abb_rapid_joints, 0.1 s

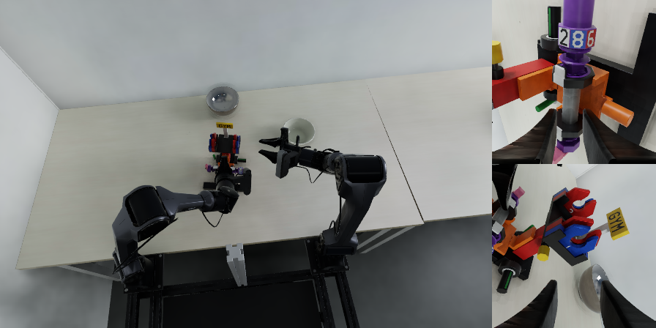R joints -2 104 -35 -73 -68 -32, 349 -127 172, 49 84 -24, 56 -9 82, 33. L joints -66 112 -57 71 45 -26, 304 20 85, 72 5 -69, -69 11 -71, 21. Camera -156 -33 998, 47 -3 -88, -9 -100 -1
T_ROB_R: MoveAbsJ [-2.1,104.2,-35.3,-73.0,-68.2,-31.6], vmax, fine, tool0;
T_ROB_R: g_MoveTo 32.6;
T_ROB_L: MoveAbsJ [-66.1,112.0,-57.2,71.4,45.4,-25.9], vmax, fine, tool0;
T_ROB_L: g_MoveTo 20.7;

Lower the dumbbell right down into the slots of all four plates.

T_ROB_R: g_MoveTo 33.7;
T_ROB_L: MoveAbsJ [-66.6,112.8,-57.3,72.5,45.5,-26.7], vmax, fine, tool0;
T_ROB_L: g_MoveTo 20.6;
